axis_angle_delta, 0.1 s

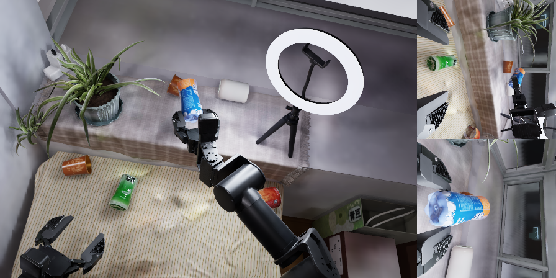R 708 10 298, 90 29 -33, 31 -95 0, 66. L 330 228 267, 87 -32 -38, -35 -94 0, 82. Camera 167 24 1144, 47 -8 -88, 11 -98 15

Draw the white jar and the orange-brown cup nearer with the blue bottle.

right position: 0.1 -0.2 0.7; rotation: 0.13 -0.90 -0.41 0.4; gripper: 6.0
left position: 0.0 0.0 0.0; rotation: 0.60 -0.42 -0.68 0.1
